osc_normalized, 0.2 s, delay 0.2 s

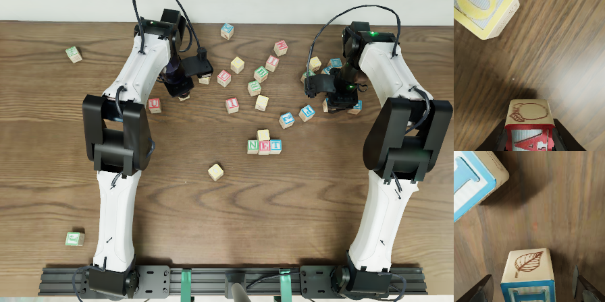R 471 -279 29, 0 0 -100, 100 -5 0, 53. L 499 145 38, 6 -10 -99, -89 -45 -1, 29. Camera 62 34 787, 32 -2 -95, 0 -100 2

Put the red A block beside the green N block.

[0.000, 0.000, 0.000, 0.000, 0.000, 0.000, -0.08, -0.077, -0.081, 0.085, 0.000, -0.014, -0.096, 0.62]
